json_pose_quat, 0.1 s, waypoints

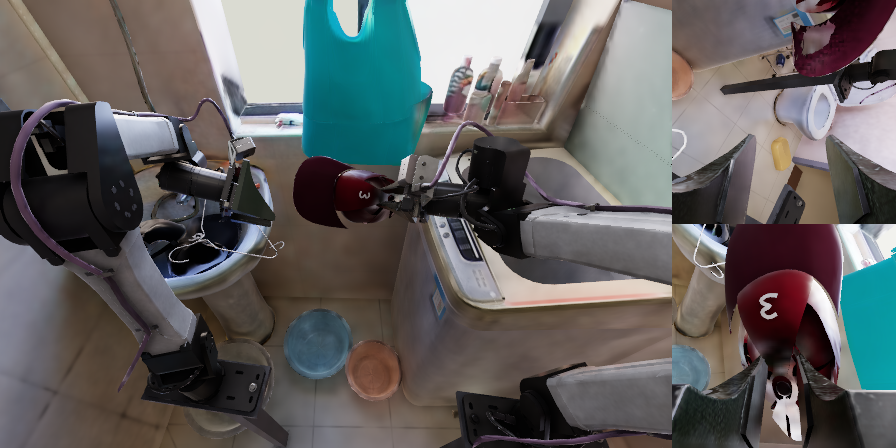R 311 -20 670, 27 95 -16, 80 -13 58, 24. L 270 209 637, 18 -90 -41, -45 -44 78, 57. Camera -107 5 1034, 68 11 -73, 13 -99 -3
{"right": {"position": [0.311, -0.020, 0.670], "rotation": [0.212, -0.437, -0.623, -0.613], "gripper": 0.024}, "left": {"position": [0.270, 0.209, 0.637], "rotation": [0.506, 0.826, -0.150, 0.199], "gripper": 0.057}}

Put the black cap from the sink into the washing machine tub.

{"right": {"position": [0.321, -0.050, 0.712], "rotation": [0.174, -0.560, -0.603, -0.541], "gripper": 0.000}, "left": {"position": [0.280, 0.241, 0.635], "rotation": [0.486, 0.841, -0.132, 0.195]}}
